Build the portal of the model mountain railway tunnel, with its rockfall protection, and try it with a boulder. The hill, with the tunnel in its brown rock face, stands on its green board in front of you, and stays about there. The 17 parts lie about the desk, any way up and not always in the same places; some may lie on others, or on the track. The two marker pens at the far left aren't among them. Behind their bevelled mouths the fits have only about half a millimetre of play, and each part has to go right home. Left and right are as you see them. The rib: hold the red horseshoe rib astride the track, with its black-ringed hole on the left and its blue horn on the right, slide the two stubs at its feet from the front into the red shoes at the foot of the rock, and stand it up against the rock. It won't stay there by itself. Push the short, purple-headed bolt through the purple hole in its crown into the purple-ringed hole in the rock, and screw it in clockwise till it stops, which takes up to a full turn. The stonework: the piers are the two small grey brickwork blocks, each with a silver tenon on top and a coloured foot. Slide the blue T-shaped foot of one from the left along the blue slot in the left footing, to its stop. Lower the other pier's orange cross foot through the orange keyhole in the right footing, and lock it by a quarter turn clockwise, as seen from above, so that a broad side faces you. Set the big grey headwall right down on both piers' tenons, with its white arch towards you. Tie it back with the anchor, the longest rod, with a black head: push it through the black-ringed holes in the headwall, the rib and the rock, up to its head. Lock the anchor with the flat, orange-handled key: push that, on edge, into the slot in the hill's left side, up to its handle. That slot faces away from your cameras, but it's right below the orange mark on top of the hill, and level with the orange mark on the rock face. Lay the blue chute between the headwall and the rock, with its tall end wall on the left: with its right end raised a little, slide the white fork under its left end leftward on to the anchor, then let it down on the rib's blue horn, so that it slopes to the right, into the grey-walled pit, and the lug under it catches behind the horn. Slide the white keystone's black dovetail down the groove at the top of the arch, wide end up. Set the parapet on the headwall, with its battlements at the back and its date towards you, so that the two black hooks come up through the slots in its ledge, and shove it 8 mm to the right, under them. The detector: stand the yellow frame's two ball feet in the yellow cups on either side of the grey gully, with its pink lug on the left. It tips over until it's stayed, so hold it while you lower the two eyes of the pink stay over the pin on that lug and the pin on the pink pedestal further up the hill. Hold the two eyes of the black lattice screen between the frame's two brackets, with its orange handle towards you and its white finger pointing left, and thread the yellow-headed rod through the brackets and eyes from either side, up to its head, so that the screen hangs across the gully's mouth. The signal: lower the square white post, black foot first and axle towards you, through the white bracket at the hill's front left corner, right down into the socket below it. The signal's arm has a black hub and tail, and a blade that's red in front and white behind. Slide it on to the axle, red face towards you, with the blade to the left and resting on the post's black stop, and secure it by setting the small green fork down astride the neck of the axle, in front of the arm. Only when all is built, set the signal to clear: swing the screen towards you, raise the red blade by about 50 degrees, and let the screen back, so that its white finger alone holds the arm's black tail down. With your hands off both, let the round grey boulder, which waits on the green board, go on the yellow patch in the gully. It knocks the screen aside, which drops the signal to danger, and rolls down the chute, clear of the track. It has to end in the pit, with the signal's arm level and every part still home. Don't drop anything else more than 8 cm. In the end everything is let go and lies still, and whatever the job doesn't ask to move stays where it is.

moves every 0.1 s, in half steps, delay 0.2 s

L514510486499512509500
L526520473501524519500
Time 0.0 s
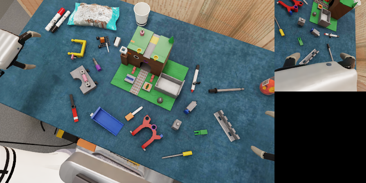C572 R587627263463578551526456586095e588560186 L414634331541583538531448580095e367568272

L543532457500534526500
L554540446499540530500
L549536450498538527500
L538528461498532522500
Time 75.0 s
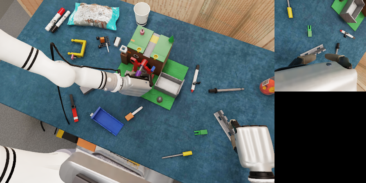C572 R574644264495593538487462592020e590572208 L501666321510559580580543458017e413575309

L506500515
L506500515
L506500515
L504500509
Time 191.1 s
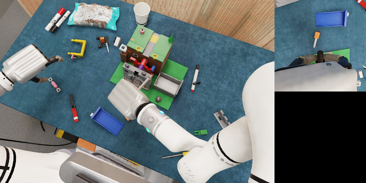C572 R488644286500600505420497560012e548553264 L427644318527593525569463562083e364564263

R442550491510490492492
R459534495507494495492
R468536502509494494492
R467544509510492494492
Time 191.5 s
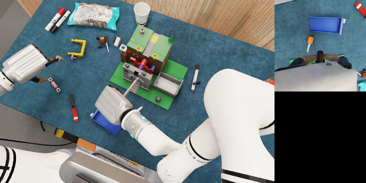C572 R479652285505599511417498555013e540563267 L427644318527593525569463562083e364564263

R467544504508492493492
R474536506508494493492
R482526503505496496492
R490518508503496497492
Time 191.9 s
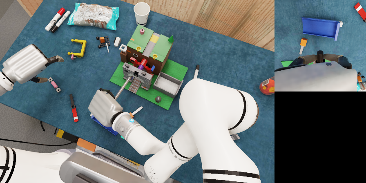C572 R473660287509598519414498551013e534570267 L427644318527593525569463562083e364564263

R498514516503496497492
R500512515503496497492
R502512510503496497492
R501512508503496497492
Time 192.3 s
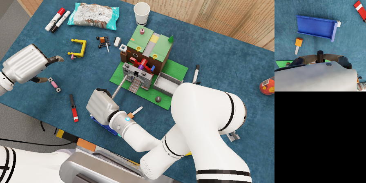C572 R472663290511597522413499549013e531573267 L427644318527593525569463562083e364564263

R502512510503496497492
R502512510
R500510506503498497492
R501506502
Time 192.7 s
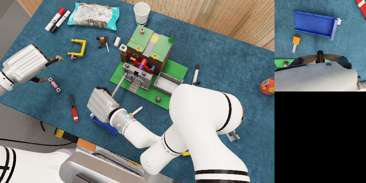C572 R472665292511597524412499547013e531573267 L427644318527593525569463562083e364564263

R502504499
hold
hold
hold
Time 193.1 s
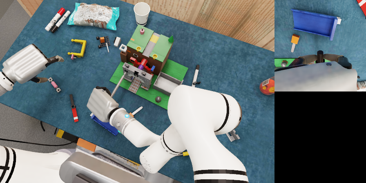C572 R472665292512596525411499547013e531574267 L427644318527593525569463562083e364564263

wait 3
R501500502502498506492
R502500506504498511492
R506500510503498507492
R505500513
R505498513
R505500507
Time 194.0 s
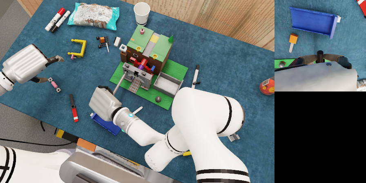C572 R473665294507596526411494546013e533576266 L427644318527593525569463562083e364564263

hold
hold
hold
R505500507
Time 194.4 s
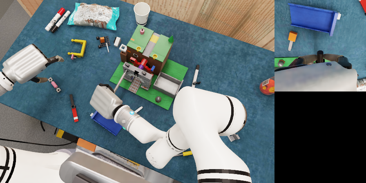C572 R473665295507596526411494545013e533575266 L427644318527593525569463562083e364564263

R508498514
R513500521
R512500523
R513500523
R513498523
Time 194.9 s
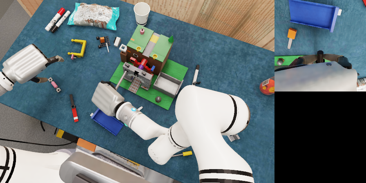C572 R475665299507596526411494546013e534574267 L427644318527593525569463562083e364564263

R511500522
R509500518
R508500514
R511498517
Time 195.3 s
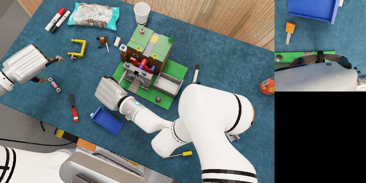C572 R477665302507596526411494545013e535573267 L427644318527593525569463562083e364564263

R513498523
R514498525
R515498522
R513498516
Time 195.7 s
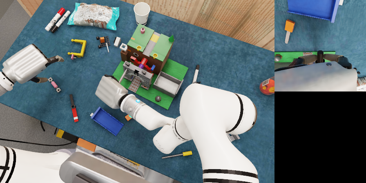C572 R477666304506597525411494544013e536573267 L427644318527593525569463562083e364564263

R510498513
R509498512
R509498512
R508498510
